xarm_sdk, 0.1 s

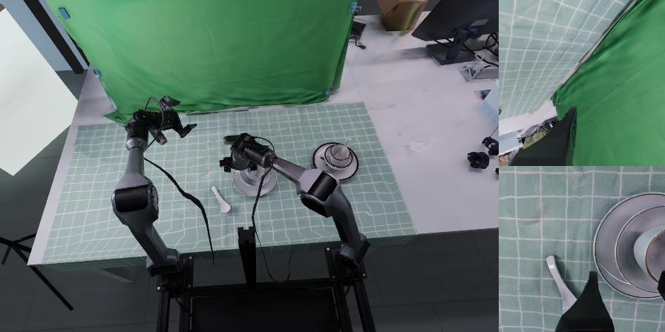R 322 53 126, 21 9 -97, 5 -100 -9, 63. L 494 240 239, 65 -46 -61, 75 53 39, 98. Camera -194 25 1022, 51 -1 -86, -6 -100 -2
right.set_servo_cartesian([322.0, 53.4, 126.0, -175.0, -12.2, 1.8])
right.set_gripper_position(539)
left.set_servo_cartesian([494.3, 239.9, 239.4, 147.2, 43.2, 101.5])
left.set_gripper_position(842)

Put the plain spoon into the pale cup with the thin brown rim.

right.set_servo_cartesian([308.2, 87.4, 123.9, -169.9, -8.3, 11.5])
right.set_gripper_position(531)
left.set_servo_cartesian([494.0, 239.8, 239.4, 147.1, 43.2, 101.4])
left.set_gripper_position(850)
